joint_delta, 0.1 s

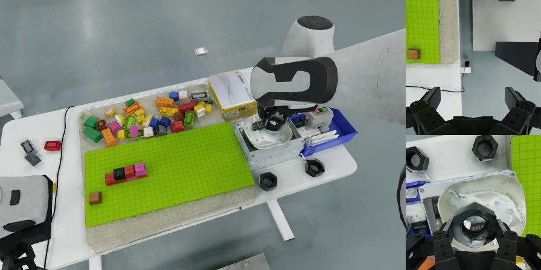R joints 2 11 -12 -124 4 136 130, 558 -345 184, 3 0 -100, 13 99 0, 52. L joints 0 -40 1 -155 0 113 44, 325 254 303, -3 -1 -100, -100 -2 3, 85. Camera 150 0 809, 54 -15 -82, -27 -96 0

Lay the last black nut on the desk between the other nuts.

R500496500494500502500460
